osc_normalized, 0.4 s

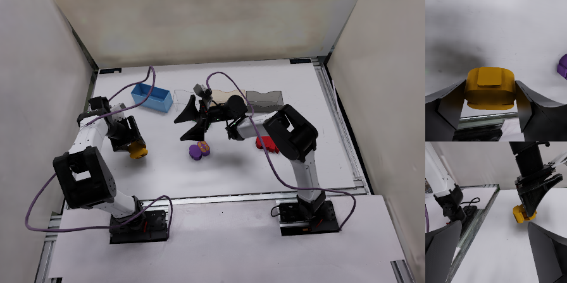R 263 128 221, -25 95 18, 93 29 -22, 85. L 279 323 97, 31 -21 -93, 24 -93 29, 63. Camera -191 27 936, 48 -1 -88, -5 -100 -2

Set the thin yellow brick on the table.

[0.000, 0.000, 0.000, 0.000, 0.000, 0.000, -1.00, -0.049, -0.125, 0.158, -0.123, -0.266, -0.320, -0.13]
